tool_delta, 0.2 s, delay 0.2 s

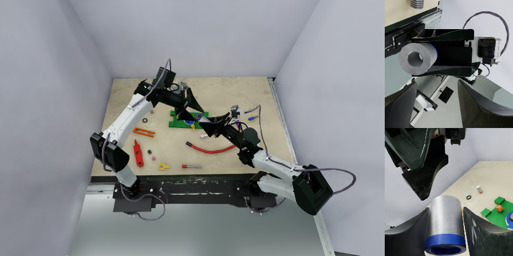R 48 683 409, -77 -25 59, 42 50 76, 44. L 18 638 415, 85 53 -3, 52 -83 21, 55. Camera 966, -1 88 48, 100 1 0

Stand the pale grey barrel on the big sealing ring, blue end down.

R525483501508510497488 L499499502500499500501
